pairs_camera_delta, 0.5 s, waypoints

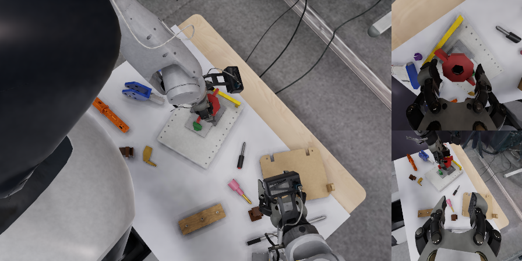R 176 114 880, -22 -66 72, 97 -25 7, 54. L 34 -70 1082, 28 18 94, 24 94 -25, 81. Camera 1115, 0 -26 -96

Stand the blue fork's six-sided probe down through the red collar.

R: position x=+0 y=+0 z=+0 grip=+1 | L: position x=-10 y=-5 z=-25 rotation rx=-0.3 ry=-0.4 rz=-1.1 grip=+1
